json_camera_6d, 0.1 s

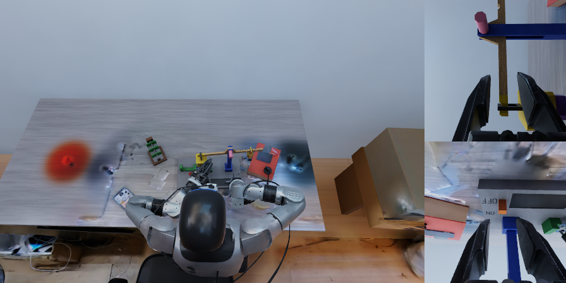R 100 177 1027, 2 0 100, -100 4 2, 28. L -8 86 947, 58 -73 37, 3 47 88, 29. Camera 1049, -2 -50 -87
{"right": {"position": [0.100, 0.177, 1.027], "rotation": [0.036, 0.999, 0.000, -0.999, 0.035, 0.016], "gripper": 0.028}, "left": {"position": [-0.008, 0.086, 0.947], "rotation": [0.817, 0.497, -0.292, 0.026, 0.475, 0.880], "gripper": 0.029}}

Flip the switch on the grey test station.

{"right": {"position": [0.098, 0.177, 1.032], "rotation": [0.041, 0.999, 0.004, -0.999, 0.041, 0.011], "gripper": 0.028}, "left": {"position": [-0.008, 0.086, 0.947], "rotation": [0.817, 0.497, -0.292, 0.026, 0.474, 0.880], "gripper": 0.029}}
